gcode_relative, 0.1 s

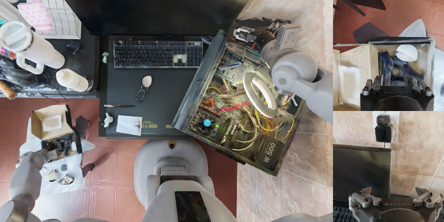R 657 -221 312, 80 12 -59, 16 -99 1, 102. L 148 682 -251, 18 3 -98, -95 -26 -19, 51. Camera 295 74 971, 5 -2 -100, 2 -100 2

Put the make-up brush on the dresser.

T2 G91 G1 X-1.3 Y-3.2 Z18.3 A-0.3 B-0.2 C0.3 S52.7
